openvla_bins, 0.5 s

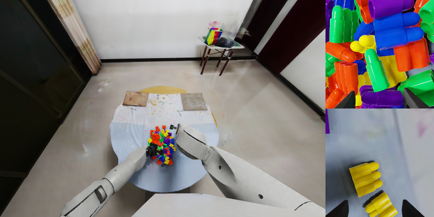R 169 220 1070, -1 24 97, 27 -93 23, 53. L -58 374 978, 34 25 91, -20 96 -19, 47. Base. Camera 1059, 0 -60 -80

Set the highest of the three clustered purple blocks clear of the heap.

128 128 128 128 128 128 153 128 129 129 128 128 129 99 128 128 128
